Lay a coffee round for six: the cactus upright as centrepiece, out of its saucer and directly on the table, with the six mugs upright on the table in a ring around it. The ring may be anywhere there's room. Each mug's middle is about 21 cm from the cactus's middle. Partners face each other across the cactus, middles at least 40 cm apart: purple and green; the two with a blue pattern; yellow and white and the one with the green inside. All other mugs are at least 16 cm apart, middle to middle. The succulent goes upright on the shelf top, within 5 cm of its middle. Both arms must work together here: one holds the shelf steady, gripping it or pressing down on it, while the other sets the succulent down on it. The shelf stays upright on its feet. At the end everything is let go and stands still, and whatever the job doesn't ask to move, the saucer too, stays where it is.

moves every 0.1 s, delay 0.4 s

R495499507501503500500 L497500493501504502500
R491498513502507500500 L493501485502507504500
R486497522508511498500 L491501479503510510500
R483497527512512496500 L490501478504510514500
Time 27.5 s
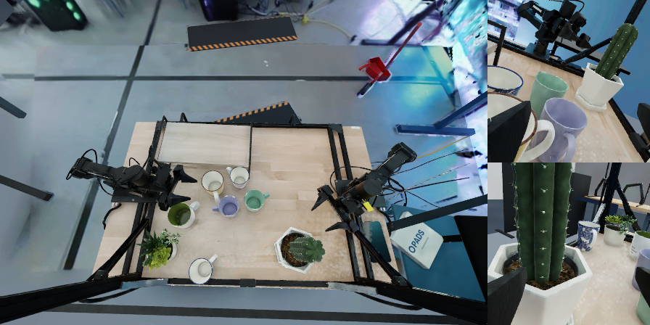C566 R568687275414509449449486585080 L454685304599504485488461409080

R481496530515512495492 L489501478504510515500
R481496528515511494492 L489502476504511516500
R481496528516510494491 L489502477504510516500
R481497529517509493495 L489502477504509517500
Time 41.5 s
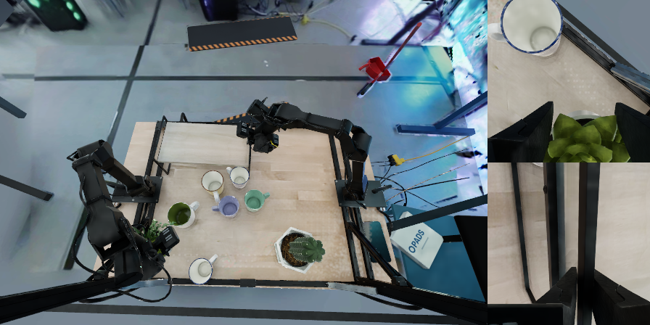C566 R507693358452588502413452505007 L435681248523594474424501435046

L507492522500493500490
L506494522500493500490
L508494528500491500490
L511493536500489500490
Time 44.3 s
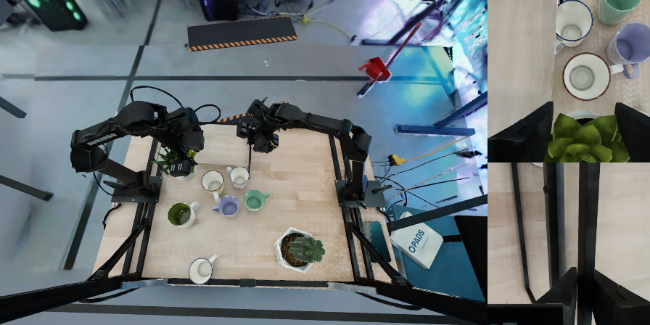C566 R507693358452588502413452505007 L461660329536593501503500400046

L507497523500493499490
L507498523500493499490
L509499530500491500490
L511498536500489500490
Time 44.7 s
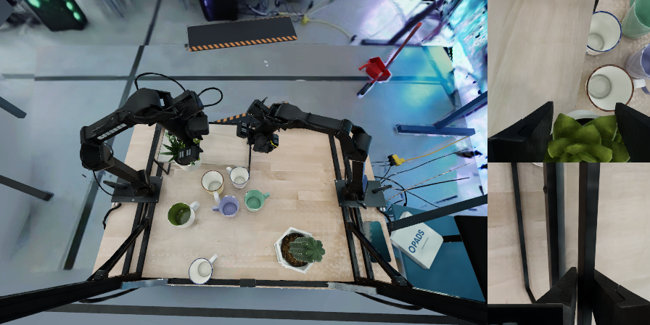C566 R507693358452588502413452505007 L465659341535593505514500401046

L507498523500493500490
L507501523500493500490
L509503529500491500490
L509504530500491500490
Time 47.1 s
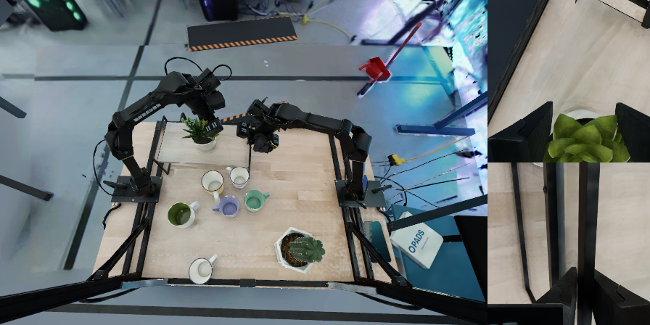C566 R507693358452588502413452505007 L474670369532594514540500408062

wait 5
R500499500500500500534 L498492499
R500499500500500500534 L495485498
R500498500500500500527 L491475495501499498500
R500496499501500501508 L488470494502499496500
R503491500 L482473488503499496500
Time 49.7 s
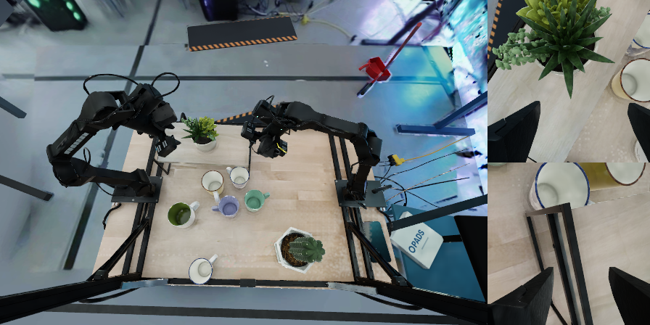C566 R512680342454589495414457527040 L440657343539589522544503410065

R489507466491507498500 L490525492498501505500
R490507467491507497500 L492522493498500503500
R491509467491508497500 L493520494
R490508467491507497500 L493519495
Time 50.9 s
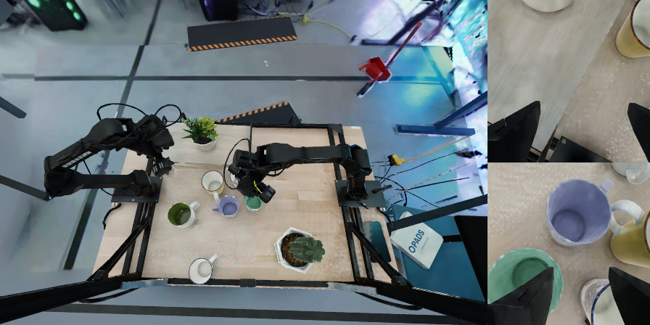C566 R501693302462589477427486567040 L430678336531594517542503409065

R497503490
R498503492499500500500
R498502493
R499502494499500500500
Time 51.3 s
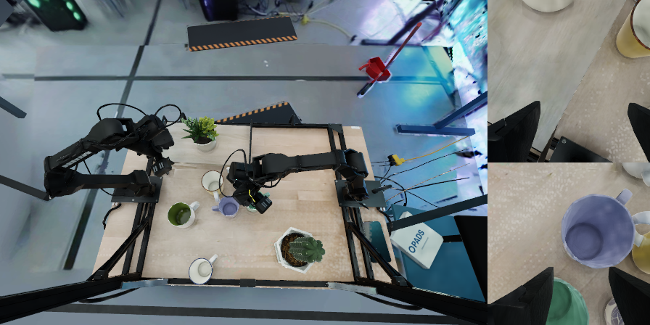C566 R499697295463589474431493572040 L430678336531594517542503409065

R499501496
R499500496500501500500
R499500495
R499499495499500500500
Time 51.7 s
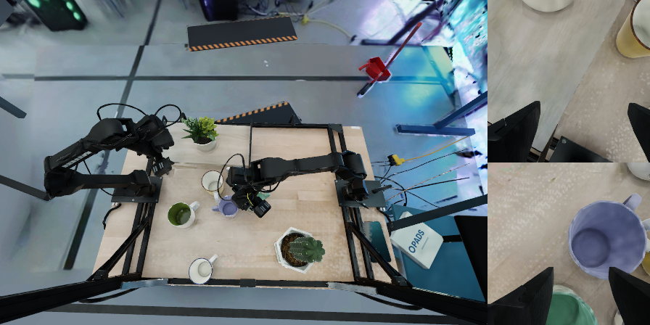C566 R498699293464589473432494573040 L430678336531594517542503409065

R499499497
R499498499
R500497500
R500497500
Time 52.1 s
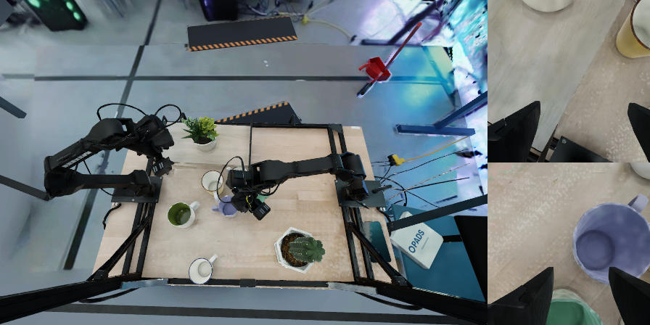C566 R498700291465590473433495574040 L430678336531594517542503409065

R500498499
R499497500
R500497500
R500496500
R500497499
R500497500
R500497500
R500498499
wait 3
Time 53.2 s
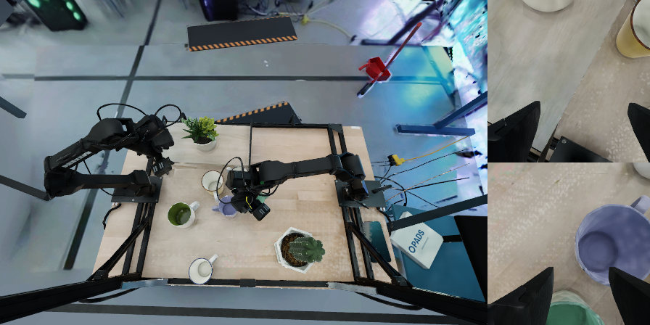C566 R498700291465589473433496574040 L430678336531594517542503409065

hold
R495505497
R491513494
R488521492
R487525491
R488524492
R490521493
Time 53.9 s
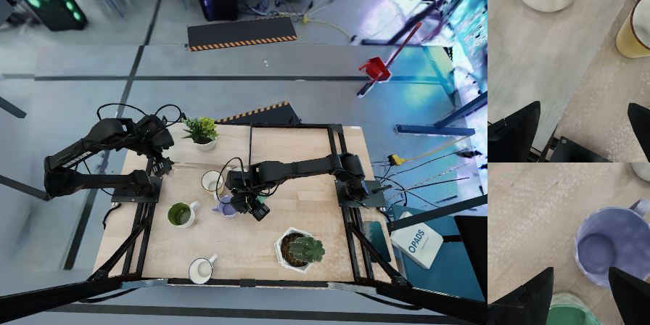C566 R497702290464589472432496573040 L430678336531594517542503409065

R493516495
R494513496
R497507498500501500460
R499503499500500500460
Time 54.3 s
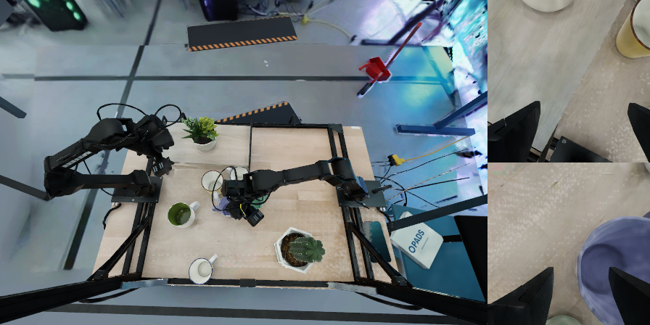C566 R492711286465589472432496573040 L430678336531594517542503409065

R500501500500500500473
R499500500500500500493
R500500500500500500494
R500500500500500500494
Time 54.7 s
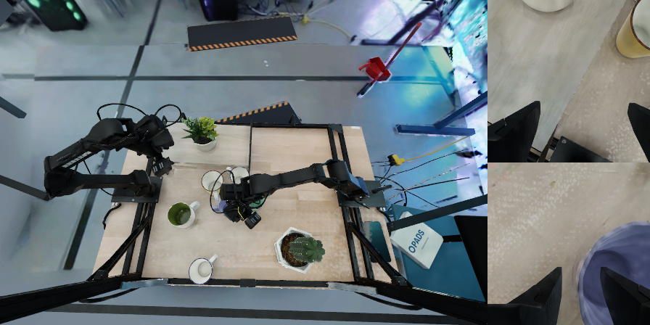C566 R491714285464589473433496574008 L430678336531594517542503409065

R500500500500500500494
R500495500
R500491500
R499483500
R499479500
R500476500
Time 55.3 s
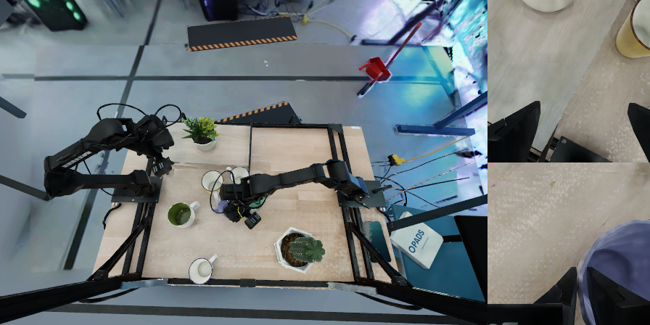C566 R491714285465590473432496574007 L430678336531594517542503409065

R500477500
R500486500
R499494500
hold
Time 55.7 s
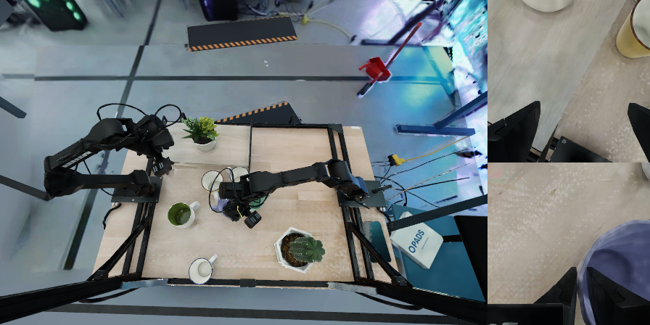C566 R491707285465590473432496574007 L430678336531594517542503409065

hold
hold
hold
R500491501
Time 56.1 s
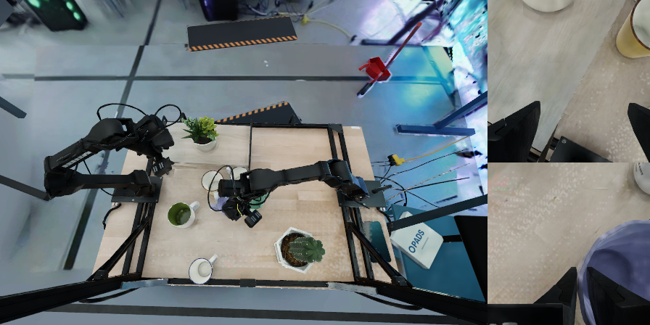C566 R491703285465589473432496574007 L430678336531594517542503409065

R500481501500501500494
R503467501500503500494
R506458502500505500494
R515452506500507501494
R522449508500508501494
R528463511500507500494
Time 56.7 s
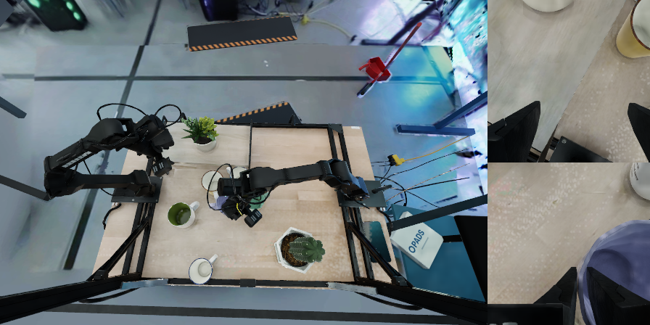C566 R491696285464589473433496574007 L430678336531594517542503409065

R531477512500506500494
R529487512500505500494
R530495512500506499494
R533499512500506500494
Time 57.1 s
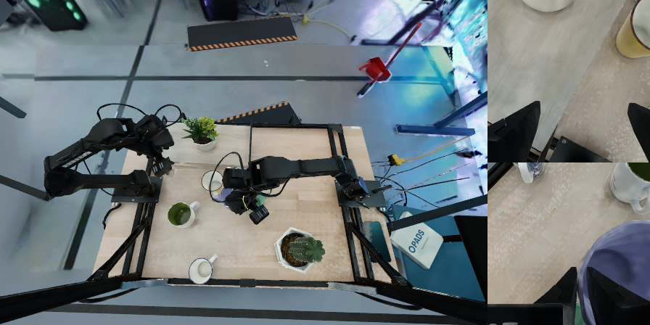C566 R498677288461589477441495581007 L430678336531594517542503409065

R535504513501506500494
R523503510501503500494
R522505510500503500494
R527508513500505499494
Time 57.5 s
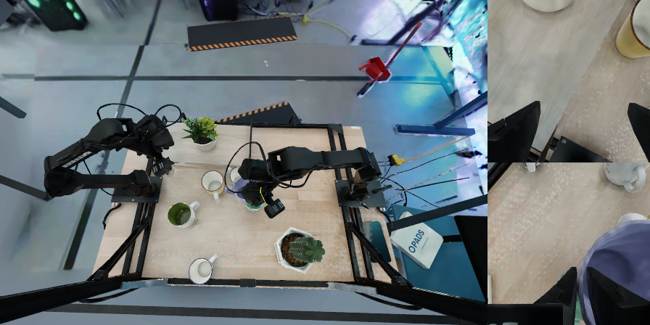C566 R511674293460589480447495585007 L430678336531594517542503409065

R532511516500506499494
R521507511500504500494
R519508514500504500494
R522509519500504500494
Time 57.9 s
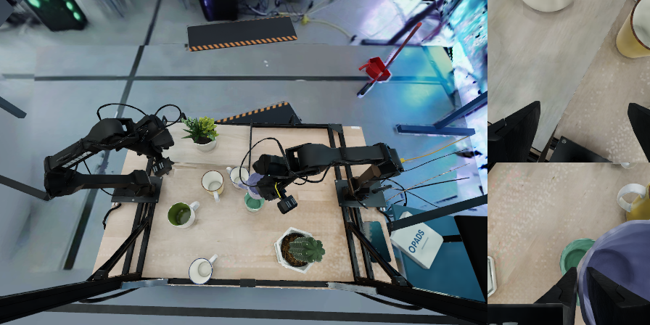C566 R521676297459589483452495587007 L430678336531594517542503409065

R526512524500505500494
R517508516500503500494
R513509519500504500494
R514511525500505500494
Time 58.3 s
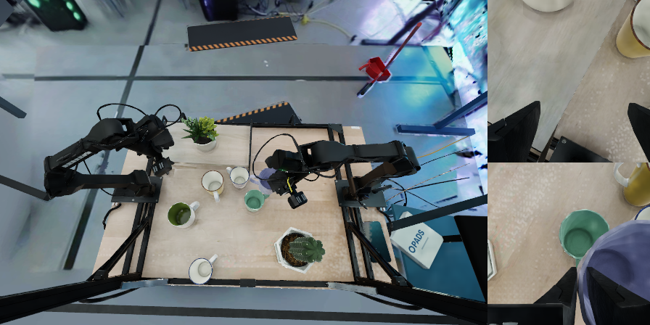C566 R531679304458590485458495590007 L430678336531594517542503409065

R517514531500505500494
R511508520500503500494
R506508522500503500494
R504511528500505500494
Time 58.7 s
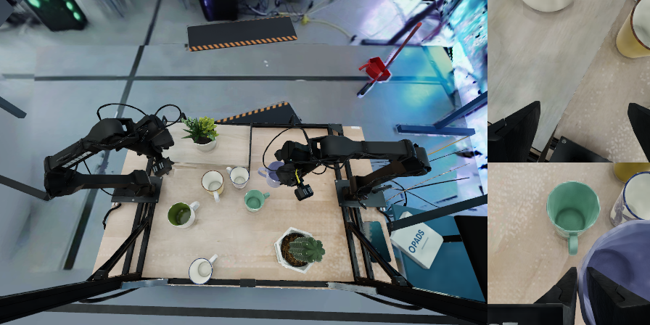C566 R538683312457589488463495593007 L430678336531594517542503409065

R505514535500506500494
R504509522500503500494
R501508523500503500494
R497510529500504500494
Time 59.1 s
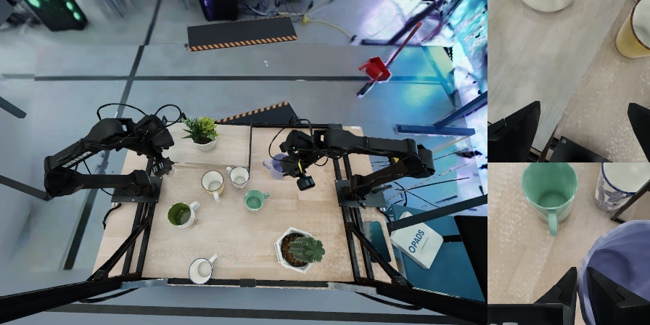C566 R541686323456589490469495595007 L430678336531594517542503409065

R496513536500506500494
R497508523500504500494
R496507523500503500494
R493509528500504500494
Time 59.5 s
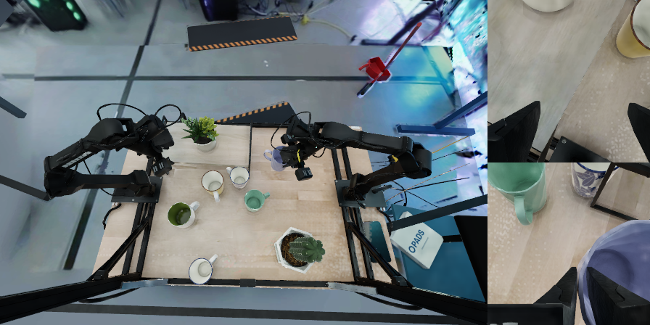C566 R542690334455589492474495596007 L430678336531594517542503409065

R492511535500505500494
R494507523500503500494
R493506523500504500494
R489508527500504500494
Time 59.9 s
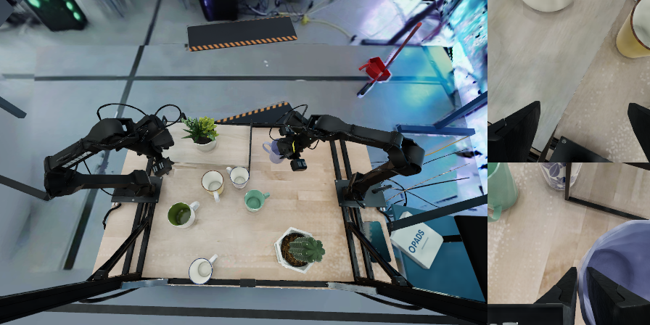C566 R540694345455589495480495598007 L430678336531594517542503409065

R487510534500506500494
R492507522500504500494
R491507522500503500494
R488509527500504500494
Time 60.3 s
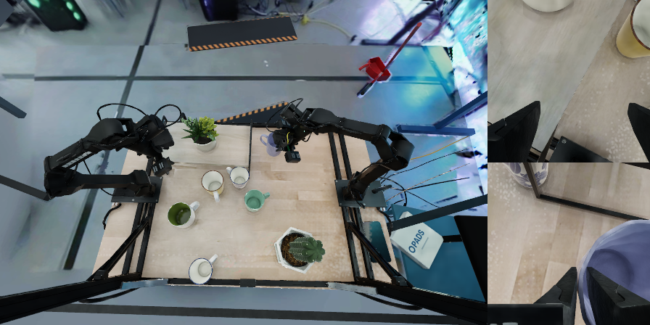C566 R536698355455589497486496599007 L430678336531594517542503409065

R487509530500505500494
R489512523500504500494
R492514517
R494515514500502500494
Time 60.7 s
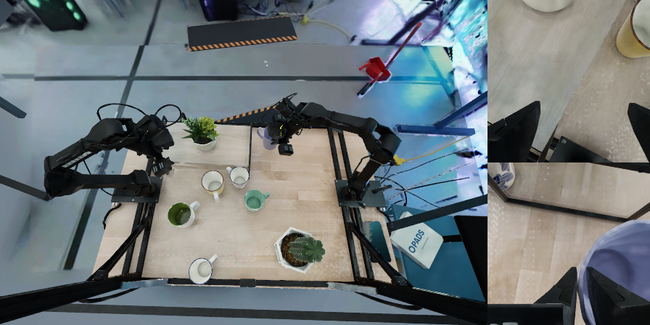C566 R532701366455589500491496599007 L430678336531594517542503409065

R496509510
R498509505
R499510502
R500510501
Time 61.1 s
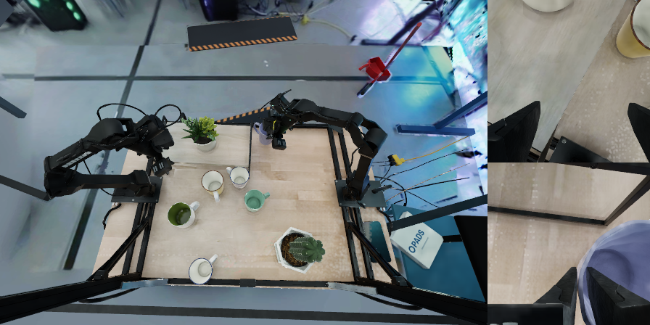C566 R529707373455589502495496600007 L430678336531594517542503409065

R500508501
R500506501
R500506500
R500506499
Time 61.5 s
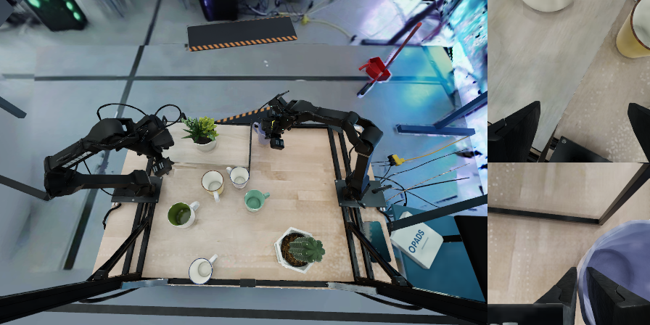C566 R528710375455589502495495600007 L430678336531594517542503409065

R500506499
R500506499
R500504500
R500501500500500500530
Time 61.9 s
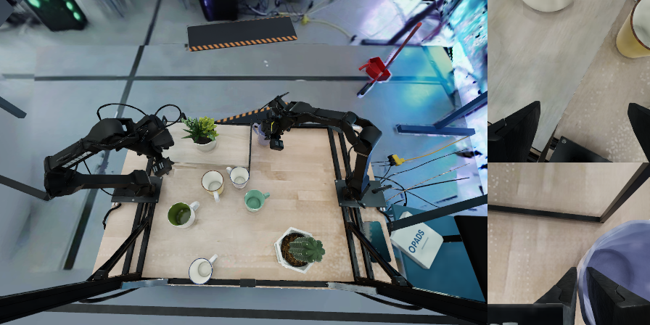C566 R528713375455589502495495600007 L430678336531594517542503409065

R501500500500500499530
R500500500500500500524
R500501500500500500506
hold
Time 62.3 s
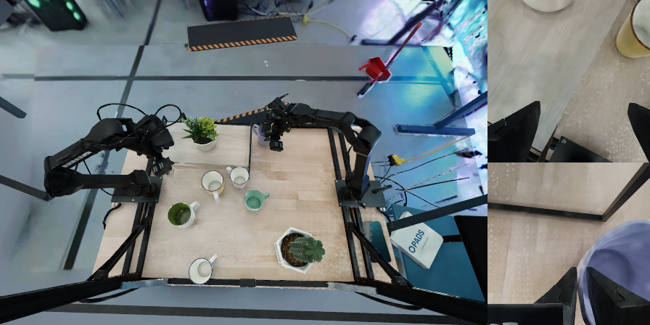C566 R528714375455589502495495600013 L430678336531594517542503409065

hold
hold
hold
hold
